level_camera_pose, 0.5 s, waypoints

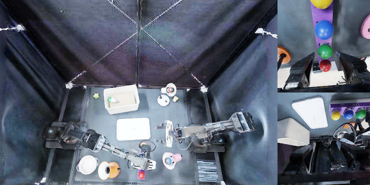R 135 1006 198, -64 76 8, -12 1 -99, 61. L 55 1152 21, 1 100 -1, 99 -2 -10, 60. Camera 1230, 2 90 44, 100 -3 0
R534752299436576508488501401061 L514788255501600499599498490060

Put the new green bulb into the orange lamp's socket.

R534752299436576508489500401062 L514789256500600499600499490060
